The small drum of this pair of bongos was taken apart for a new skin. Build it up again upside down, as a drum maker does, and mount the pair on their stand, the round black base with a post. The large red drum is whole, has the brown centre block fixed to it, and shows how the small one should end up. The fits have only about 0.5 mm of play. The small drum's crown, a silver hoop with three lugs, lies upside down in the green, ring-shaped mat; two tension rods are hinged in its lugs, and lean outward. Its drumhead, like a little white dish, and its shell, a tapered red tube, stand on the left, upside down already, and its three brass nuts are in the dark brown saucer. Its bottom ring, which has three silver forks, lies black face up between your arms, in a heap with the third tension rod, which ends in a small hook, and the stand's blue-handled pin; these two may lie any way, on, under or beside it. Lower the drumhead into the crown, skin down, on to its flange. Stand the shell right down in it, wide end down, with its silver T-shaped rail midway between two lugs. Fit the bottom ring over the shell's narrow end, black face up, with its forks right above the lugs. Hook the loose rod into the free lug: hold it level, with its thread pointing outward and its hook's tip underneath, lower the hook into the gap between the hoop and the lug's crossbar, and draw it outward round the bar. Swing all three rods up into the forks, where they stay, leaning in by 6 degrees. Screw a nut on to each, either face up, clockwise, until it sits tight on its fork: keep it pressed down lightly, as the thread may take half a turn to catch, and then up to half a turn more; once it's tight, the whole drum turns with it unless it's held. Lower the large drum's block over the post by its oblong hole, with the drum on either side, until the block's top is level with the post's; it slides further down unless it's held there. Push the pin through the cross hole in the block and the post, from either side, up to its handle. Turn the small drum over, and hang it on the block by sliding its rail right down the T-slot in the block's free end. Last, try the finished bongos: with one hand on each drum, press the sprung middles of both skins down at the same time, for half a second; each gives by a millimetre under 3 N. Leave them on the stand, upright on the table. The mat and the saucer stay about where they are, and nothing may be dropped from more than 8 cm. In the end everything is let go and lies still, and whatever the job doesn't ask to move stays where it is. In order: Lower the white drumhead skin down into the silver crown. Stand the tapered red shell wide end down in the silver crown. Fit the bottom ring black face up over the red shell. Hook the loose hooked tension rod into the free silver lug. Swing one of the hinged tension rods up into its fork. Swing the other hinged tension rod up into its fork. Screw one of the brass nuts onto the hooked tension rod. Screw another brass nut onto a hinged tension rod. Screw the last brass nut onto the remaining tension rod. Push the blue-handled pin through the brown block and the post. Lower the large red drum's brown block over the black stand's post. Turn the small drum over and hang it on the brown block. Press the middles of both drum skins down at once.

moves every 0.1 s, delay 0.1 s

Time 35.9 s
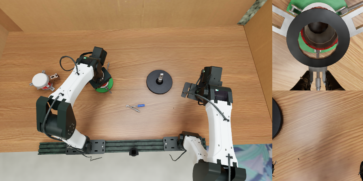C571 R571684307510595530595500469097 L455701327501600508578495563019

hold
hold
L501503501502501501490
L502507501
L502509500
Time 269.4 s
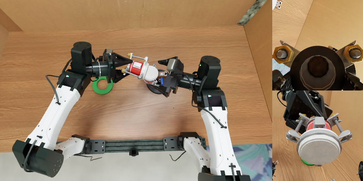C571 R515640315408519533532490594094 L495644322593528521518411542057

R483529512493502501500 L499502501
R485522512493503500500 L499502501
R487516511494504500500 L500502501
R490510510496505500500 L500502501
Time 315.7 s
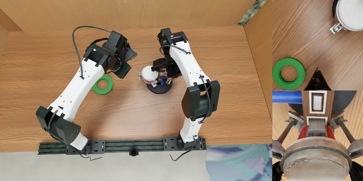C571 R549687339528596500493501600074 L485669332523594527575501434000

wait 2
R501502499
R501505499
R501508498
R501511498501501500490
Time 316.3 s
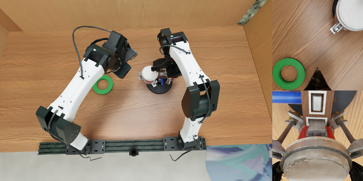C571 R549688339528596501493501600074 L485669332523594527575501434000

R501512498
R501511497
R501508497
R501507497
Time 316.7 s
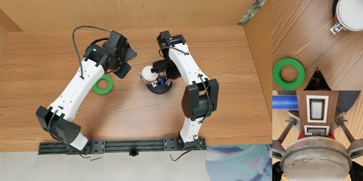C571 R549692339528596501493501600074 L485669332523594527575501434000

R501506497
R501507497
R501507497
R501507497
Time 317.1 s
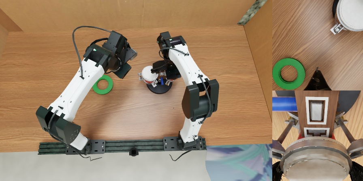C571 R549692339528596502493500600074 L485669332523594527575501434000

R501507497
R501507497
R501507497
R501507497
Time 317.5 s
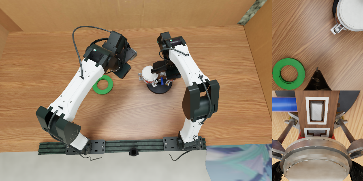C571 R549693339528596503493499600074 L485669332523594527575501434000

R501506497
R501506498
R501506498
R501506498
R501506498
R501506498
R501506497
R501508497
R501509498497501499490
R501510497497501499490
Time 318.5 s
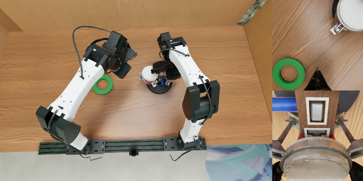C571 R549693339528596503493499600074 L485669332523594527575501434000

R501511498496501499490
R501511497496501499490
R501511498497501499490
R501511498497501499490
R501511497496501499490
R501511497496501499490
R501511498496501499490
R501511498496501499490
R501511498497501499490
R501511498497501499490
R501511497496501499490
R501511497496501499490
R501511498497501499490
R501511498497501499490
R501511497496501499517
R501510497496501499517
R500510498497501499515
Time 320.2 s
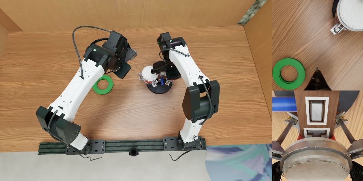C571 R549695339528596501494501600089 L485669332523594527575501434000

R501500498
R500496498
R500496498
R499482501502500501500
R499469505504500502500
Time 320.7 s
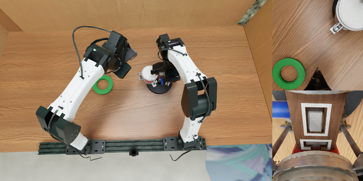C571 R549696339529596500495502600090 L485669332523594527575501434000

R501458506505504503500
R504453511508507504500
R504460509511517505500
R504469508514525507500
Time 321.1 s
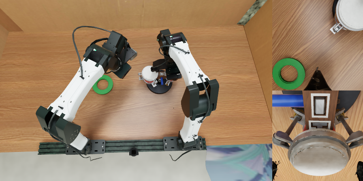C571 R548687339527596499500501600090 L485669332523594527575501434000

R503481504514533508460 L508501502
R501485501514538508460 L516503504500500499500
R499485500514541509460 L530507506
R498486500514542510460 L540508509
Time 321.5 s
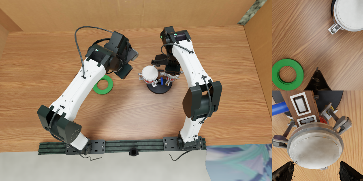C571 R548686339521598499532494595039 L489671332523594525574500432000

R500486501514543511461 L551510511
R502484501513544511481 L557511513502497499500
R502483501512545511500 L556513513502497499500
R502483502512545512500 L551514513502496499500
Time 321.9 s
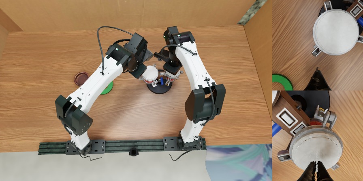C571 R547685339512599502568490573000 L507676335524594524572500431000

R502484502511545512500 L537517511502496499500
R502484502511545513500 L528519510502496499500
R502486502510542512500 L515519507501497500500
R502488501508540512500 L507519506501497500500
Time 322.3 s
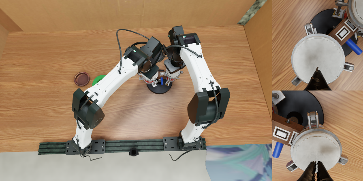C571 R547684339503600507593494537000 L517683337524594526573500432000

R502492501506528509500 L502513504
R503496501505518505500 L498512499
R503497501505510503500 L498508499
R504496502505506501500 L499507499
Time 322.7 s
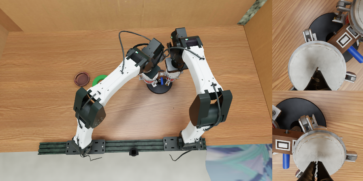C571 R546687339499600508599500516000 L518685338525593527574500432000

R504493502505504501500 L499507499
R504492503505502500500 L499507499
R505490503505502500500 L499505499
R505489503505502500500 L500503500
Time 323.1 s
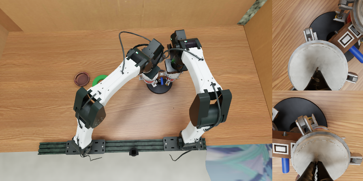C571 R546689339499600508599500514000 L517686338524593527574500433000

R505489503505502500500 L501503500
R505489503505501500500 L501503500
R505489503504501500500 L500502500
R505489503504501500500 L500503500
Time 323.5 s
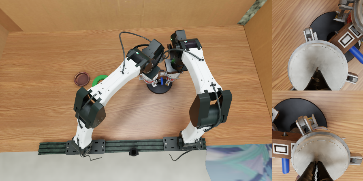C571 R546688339499600509599500513000 L518686338524593527575500433000

R504490503504501500500 L500502500
R503491502504501500500 L500502500
R501493502
R501497501
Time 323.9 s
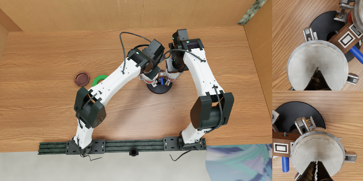C571 R547686339498599512599500513000 L518686338523593527575500433000

hold
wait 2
R501505501 L500504500
R501510501 L500509500
R501513500 L499511499
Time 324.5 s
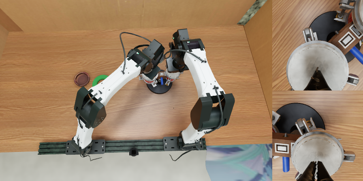C571 R547686341498599514599500512000 L518688338524593527575500433000

R501515496 L499511499
R501513497 L499509499
R501512497 L497511497
R500511497 L496513495
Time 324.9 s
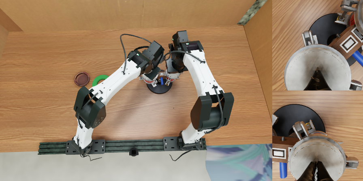C571 R547689340498599514599500512000 L519689339525592529575501433000

R500512496 L496516495
R501512496497500499500 L496516495497500502500
R501512496496500499500 L496515495497500503500
R500512496496500499500 L495516494496500503500
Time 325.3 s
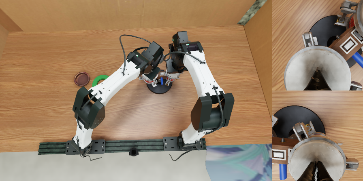C571 R547689341498599515599500512000 L519689340526592530575501433000

R500512496496500499500 L495516494496500503500
R500512496496500499500 L495515494496500503500
R500512496496500500500 L495515494496500503500
R500512496496500500500 L495516494496500503500
R500512496496500500500 L495516494496500503500
R500511496496500499500 L495516494496500503500
R501511496496500499500 L495516494496500503500
R500511496496500499500 L495516494496500503500
R500511496496499500500 L495515494496500503500
R500511496496499500500 L495516494496500503500
R500511496496499500500 L495516494496500503500
R500511496496500499500 L495516494496500503500
R501511496496500499500 L495516494496500503500
R501511496497500499500 L495516494496500503500
R500511496496499500500 L495516494496500503500
R500511496496499500500 L495516494496500503500
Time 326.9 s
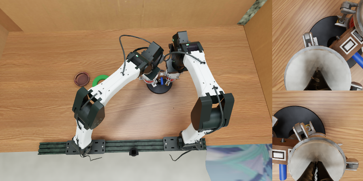C571 R547689341498599516599500512000 L519689340527591531575501433000

R500511496496499500500 L495516494496500503500
R500511496496500499500 L495516494496500504500
R500496499496500499500 L496502497495500504500
R500481501496500499500 L497489499495500504500
R505463501499500500500 L492468502498499501500
R509449504505499501500 L487451504502498497500
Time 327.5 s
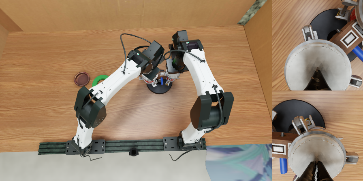C571 R547686338499600508599500512000 L517688337521595524575501433000

R521456497506499501500 L478452498504499495500
R530469488504498500500 L468460492504499495500
R534474483503497500500 L462464483503500496500
R534474482504496500500 L465465478503503496500
